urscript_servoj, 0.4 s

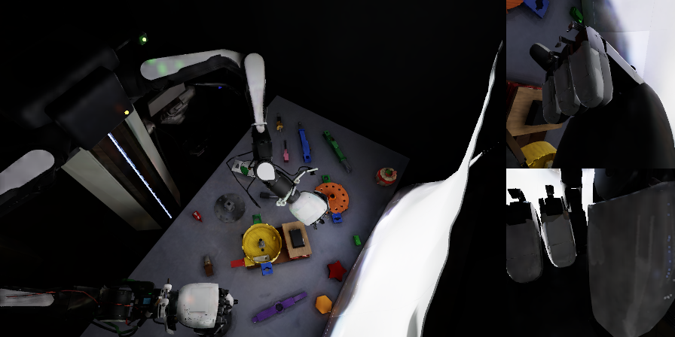R joints -27 -40 51 1 23 -73, 460 -179 167, 25 17 -95, -83 -47 -31, 29, tips 10 97 78, 9 43 83, 20 74 15, 38 74 5, 55 71 -2. L joints 24 -71 69 88 42 2, 521 234 87, 6 30 -95, 98 -20 -1, 32, tips 23 -99 75, 22 -41 77, 18 -72 14, 37 -71 3, 52 -70 -7. Camera 555 -161 951, -28 41 -87, 83 56 0
servoj([-0.4794, -0.7016, 0.8814, 0.0213, 0.3991, -1.2823]) # right
rq_move(181) # right
set_thumb([0.010, 0.097, 0.078]) # right
set_index([0.009, 0.043, 0.083]) # right
set_middle([0.020, 0.074, 0.015]) # right
set_ring([0.038, 0.074, 0.005]) # right
set_little([0.055, 0.071, -0.002]) # right
servoj([0.4193, -1.2418, 1.1999, 1.5326, 0.7376, 0.0274]) # left
rq_move(169) # left
set_thumb([0.023, -0.099, 0.075]) # left
set_index([0.022, -0.041, 0.077]) # left
set_middle([0.018, -0.072, 0.014]) # left
set_ring([0.037, -0.071, 0.003]) # left
set_little([0.052, -0.070, -0.007]) # left

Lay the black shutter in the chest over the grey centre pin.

servoj([-0.5385, -0.7330, 0.8480, 0.4254, 0.4629, -1.5756]) # right
rq_move(190) # right
servoj([0.4676, -1.2367, 1.3803, 1.5370, 0.6107, -0.0580]) # left
rq_move(153) # left
set_index([0.022, -0.042, 0.076]) # left
